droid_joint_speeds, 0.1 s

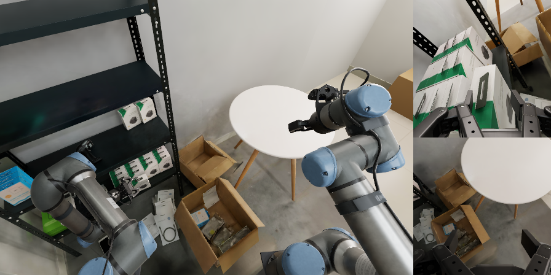R joints -73 -53 -111 -76 81 15, 376 -397 1207, 52 -1 -86, -2 -100 0, 88. L joints -46 -170 -111 29 30 107, 596 399 530, 71 -52 -48, -70 -46 -54, 55. Camera -114 -15 1759, 66 -4 -75, -7 -100 -1

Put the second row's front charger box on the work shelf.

[0.00, 0.00, 0.00, 0.00, 0.00, 0.00, 0.00, 0.02, 0.00, -0.06, 0.03, -0.01, 0.04, 0.38]
